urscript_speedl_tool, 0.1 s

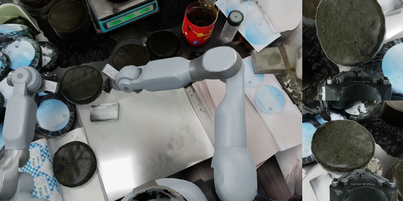R -226 1136 470, -50 82 28, 48 -1 88, 0. L -432 1135 473, 5 93 36, -25 36 -90, 0. Camera 1277, 0 95 32, 100 0 0

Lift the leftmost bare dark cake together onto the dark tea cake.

speedl(in_tool([-0.029, -0.093, -0.031, 0.10, -0.01, -0.16]), a=5) # right
rq_move(255) # right
speedl(in_tool([0.029, 0.128, -0.060, 0.00, -0.04, -0.19]), a=5) # left
rq_move(255) # left
